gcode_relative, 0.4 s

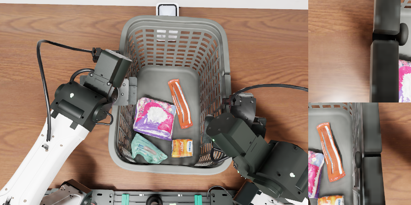R 198 -152 285, 68 -2 -74, -2 -100 2, 91. L 294 143 263, 54 0 -84, -2 -100 -1, 91. Camera 17 41 898, 34 -1 -94, 1 -100 2

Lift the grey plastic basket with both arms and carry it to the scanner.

T1 G91 G1 X-4.5 Y-13.0 Z62.3 A0.1 B-4.5 C0.0 S93.7
T2 G91 G1 X-39.1 Y8.1 Z61.3 A0.0 B-3.3 C-0.4 S93.3
